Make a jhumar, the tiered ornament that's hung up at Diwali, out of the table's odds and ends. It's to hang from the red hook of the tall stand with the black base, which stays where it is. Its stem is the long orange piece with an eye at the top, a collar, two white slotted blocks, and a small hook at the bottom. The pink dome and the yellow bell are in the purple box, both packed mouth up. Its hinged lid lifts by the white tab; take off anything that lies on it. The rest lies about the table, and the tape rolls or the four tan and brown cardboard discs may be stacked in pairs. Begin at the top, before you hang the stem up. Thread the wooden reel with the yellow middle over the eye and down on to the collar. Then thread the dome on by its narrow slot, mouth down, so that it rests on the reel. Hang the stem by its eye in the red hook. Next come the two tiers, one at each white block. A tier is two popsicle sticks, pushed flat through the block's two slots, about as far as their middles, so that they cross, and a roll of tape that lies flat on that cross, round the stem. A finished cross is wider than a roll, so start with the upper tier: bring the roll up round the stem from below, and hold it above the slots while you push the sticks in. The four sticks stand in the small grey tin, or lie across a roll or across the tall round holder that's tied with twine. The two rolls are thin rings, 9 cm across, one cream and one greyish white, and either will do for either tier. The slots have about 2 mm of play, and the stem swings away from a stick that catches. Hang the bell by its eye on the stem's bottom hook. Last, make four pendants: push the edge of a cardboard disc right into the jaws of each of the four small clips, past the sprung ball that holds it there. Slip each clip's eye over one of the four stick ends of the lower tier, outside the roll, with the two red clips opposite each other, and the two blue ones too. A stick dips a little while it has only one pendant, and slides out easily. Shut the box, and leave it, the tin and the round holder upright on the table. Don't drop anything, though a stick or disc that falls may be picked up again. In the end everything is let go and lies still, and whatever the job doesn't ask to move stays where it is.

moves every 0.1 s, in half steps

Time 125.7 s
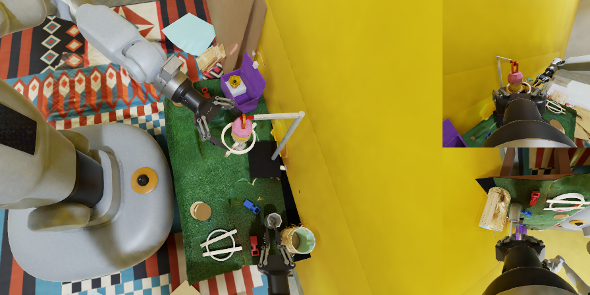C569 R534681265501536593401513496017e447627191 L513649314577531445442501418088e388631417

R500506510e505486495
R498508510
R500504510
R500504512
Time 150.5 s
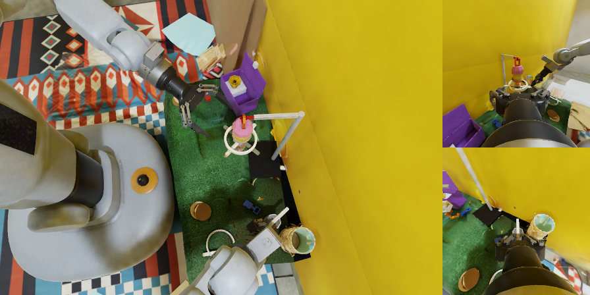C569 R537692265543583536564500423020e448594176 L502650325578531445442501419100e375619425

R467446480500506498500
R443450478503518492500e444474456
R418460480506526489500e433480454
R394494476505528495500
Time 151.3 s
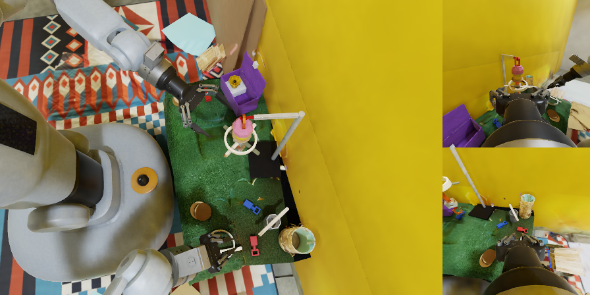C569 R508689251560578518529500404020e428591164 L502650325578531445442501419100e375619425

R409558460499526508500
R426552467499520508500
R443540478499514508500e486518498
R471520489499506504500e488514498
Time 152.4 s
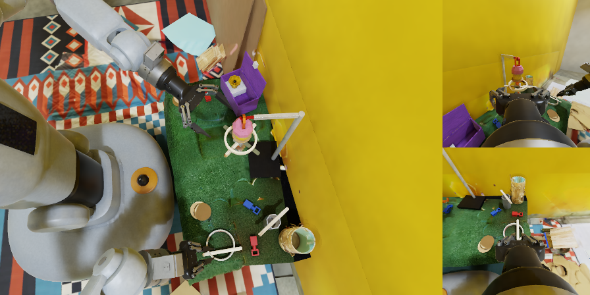C569 R495698245558581509516500401020e426594163 L502650325578531445442501419100e375619425

R526528504
R524526502
R518522501
R516520501
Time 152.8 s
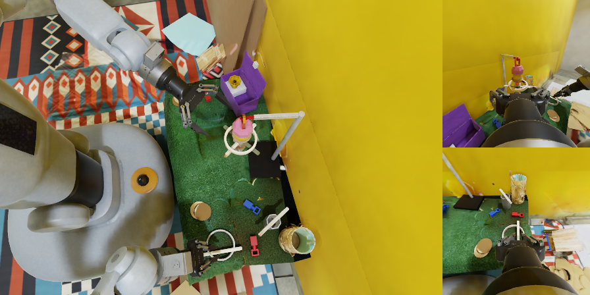C569 R499703246558581509516500401020e429596165 L502650325578531445442501419100e375619425

R514520500
R510516500
R504510501
R502510500
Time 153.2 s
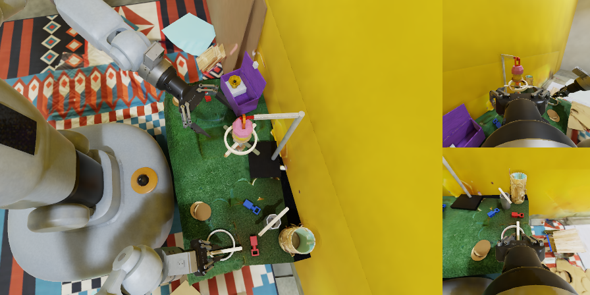C569 R501705246558581509516500401020e431597166 L502650325578531445442501419100e375619425

R502514500
R500514500
R498514500
R498514500
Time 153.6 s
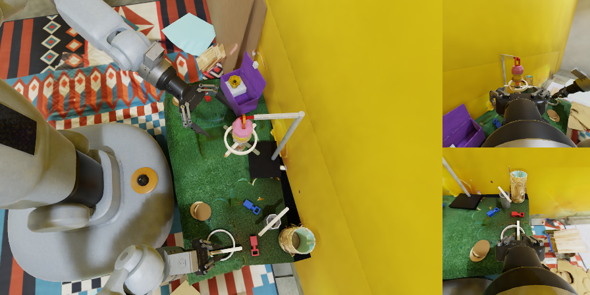C569 R501707246558581509516500401020e431598166 L502650325578531445442501419100e375619425

R498512500
R498508500
R498504500
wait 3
R500502500500500500495
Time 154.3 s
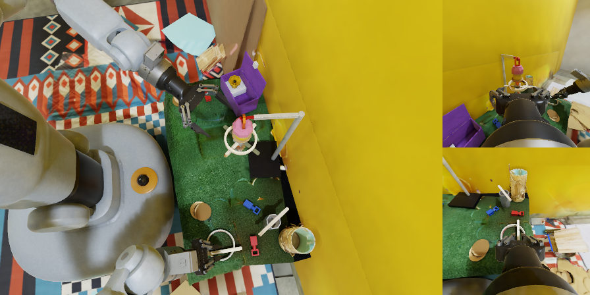C569 R501708246558581509516500401020e432599167 L502650325578531445442501419100e375619425

R500500500500500500495
R500500500500500500494
R500500500500500500494
R500500500500500500494
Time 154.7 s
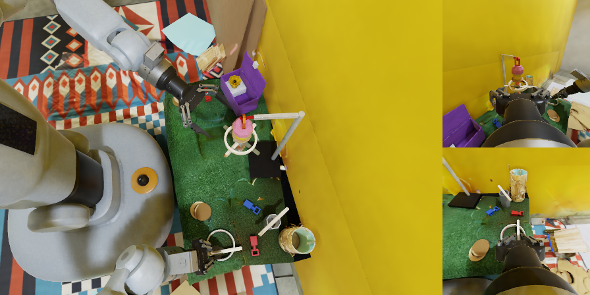C569 R501708246558581509516500401012e432599167 L502650325578531445442501419100e375619425

R500500500500500500495
R500500500500500500495
R500500500500500500495
R500500500500500500495
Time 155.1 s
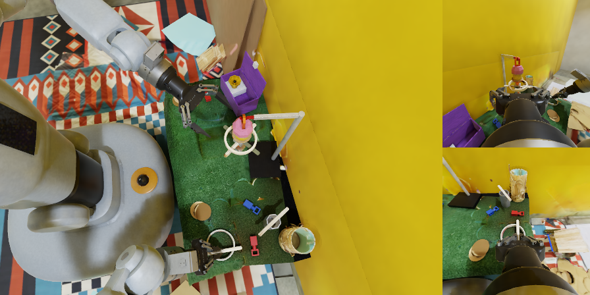C569 R501708246558581509516500401009e432599167 L502650325578531445442501419100e375619425

R500500500500500500495
R500500500500500500507
hold
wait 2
R500488500
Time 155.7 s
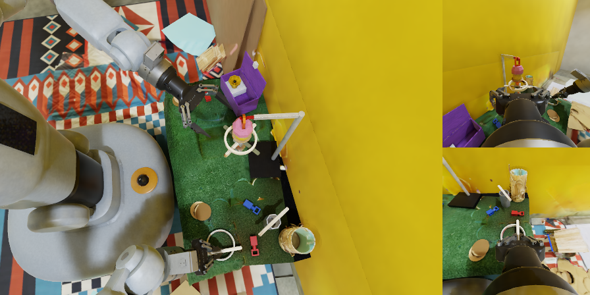C569 R501708246558581509516500401009e431598166 L502650325578531445442501419100e375619425

R500474500
R506448499500498498500 L480506488493502503500
R514428498501496496500 L459512477485504504500
R543416497509478485500 L437528451479506507500
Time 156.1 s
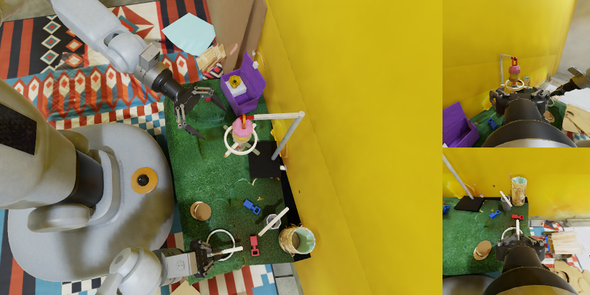C569 R502698247559580514522501402009e427594164 L498651321577527442441495420100e373619424

R567414497516460474500 L424544431474510510500
R582422481513456474500 L434552410478512509500
R587428488508454477500 L451558405487512508500e498574461
R596430498501450480500 L460560402493512507500e504582452
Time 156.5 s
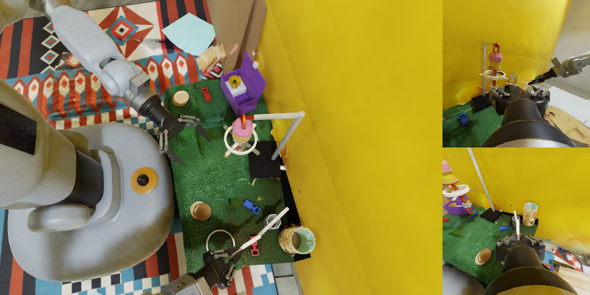C569 R516683249559568544556504418009e418587160 L486660303570523432435482426100e371628419

R599434500497446483500 L467562407495510505500
R608438500489444492500 L473566408499512504500
R612444494482444499500 L475576409504514503500
R624448498481454505500e611538553 L486580413506514499500
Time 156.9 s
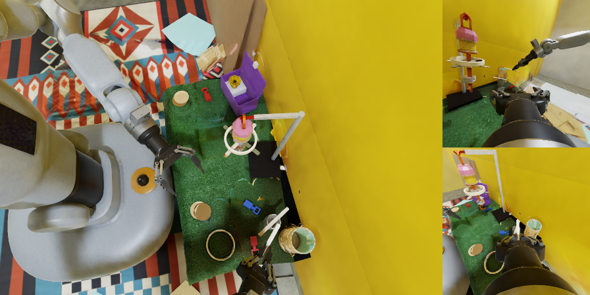C569 R533674251536572559587498450009e431589165 L480673285564524427429482432100e375642409

R628456499478464511500e629534576 L494584414509514497500e527564436
R614478511484476511500 L513588421513514496500e534562431
R600496511484484510500 L526590427513512494500
R557516501491494505500 L547588437515510492500
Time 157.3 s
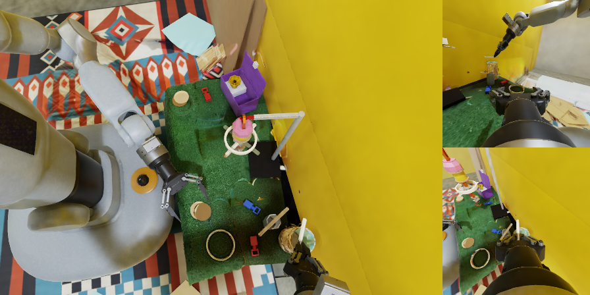C569 R551672253519581555595500468009e453593180 L484690269557528423422492439100e383653396

R527522498 L555588438516510490500
R506520491 L550568454513508492500
R500508498 L536556467511506496500
L519528485505504497500
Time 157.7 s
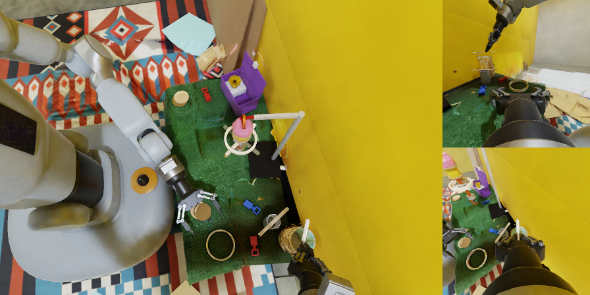C569 R553675252519582554594500467009e455594182 L492702260555531422418500442100e394658387

L505512493
L500504498e495506493
hold
hold
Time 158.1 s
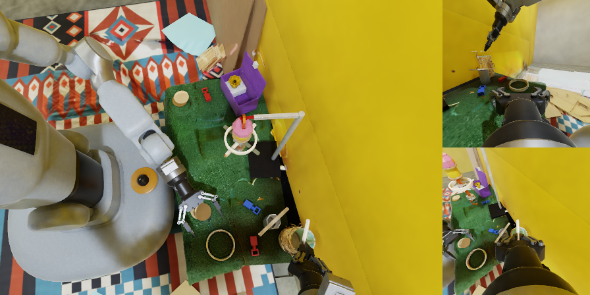C569 R553675253519582554594500467009e455594182 L492703260554531422418501443100e394658385

hold
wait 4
R502510500
R504518501498502502500
R504522501
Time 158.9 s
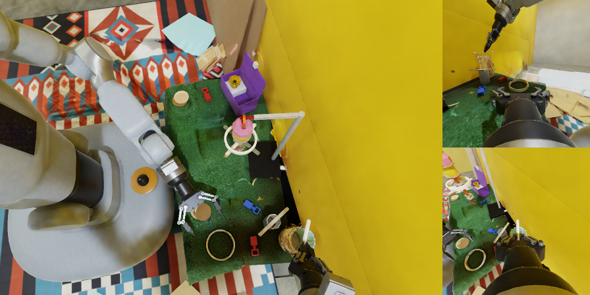C569 R554676253519582554594500466009e455595183 L493703259554531422418501443100e394659385

R502518500
R500518498
R500518498
R500514500
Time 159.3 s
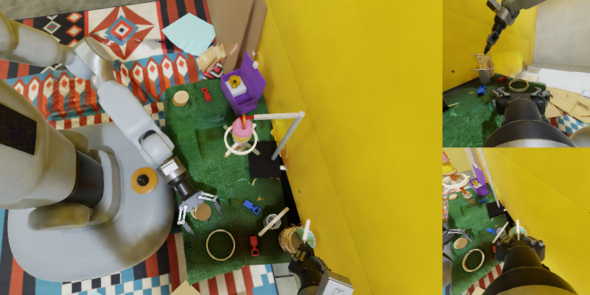C569 R554679253519582554594500466009e456596184 L493703259554531422418501443100e394659385

R498514500
R498516500
R498512500
R498508500
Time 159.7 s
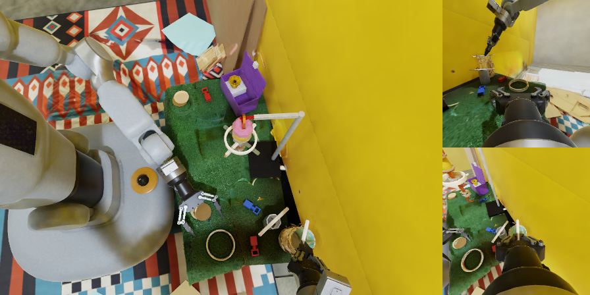C569 R555681253519582554594500466009e456596184 L493703259554531422418501443100e394659385

hold
hold
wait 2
R498502500500500500514
R498502500500500500511
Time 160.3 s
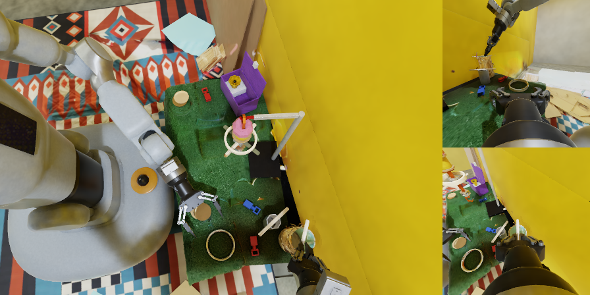C569 R554681253519582554594500466016e456596184 L493703259554531422418501443100e394659385

R498502500500500500507
hold
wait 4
R497486491 L512508480
R494476485 L522514465
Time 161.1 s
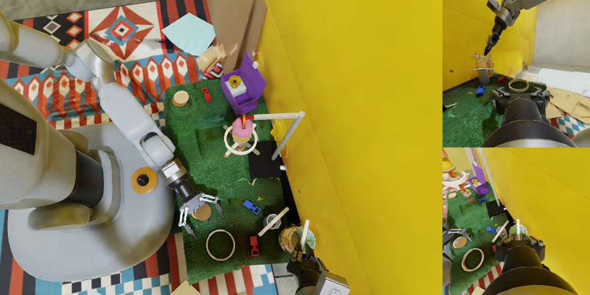C569 R554680252519582554594500466019e456596183 L494704257554531422418501443100e395659383

R496474485 L522512467
R498476488 L516514476
R496478489 L514512478
R498480488 L512510478
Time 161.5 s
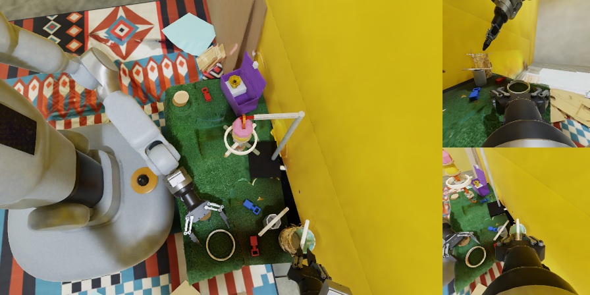C569 R553676249519582554594500466019e454594181 L498706251555531422418501443100e398661377

R497484491 L511508484
R499486494 L508506489
R498492498 L506504491
R500494500 L504504488
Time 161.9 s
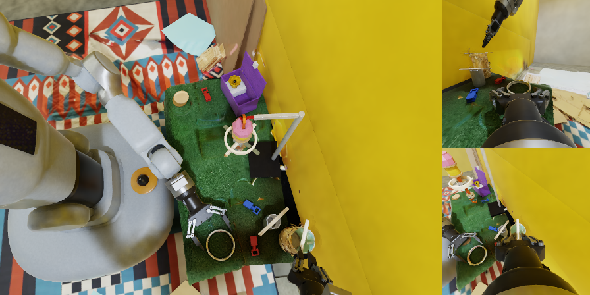C569 R552674248519582554594500466019e453593180 L499707249555531422418501443100e400662374

L504502488
L506502489
L506504491
L503502494
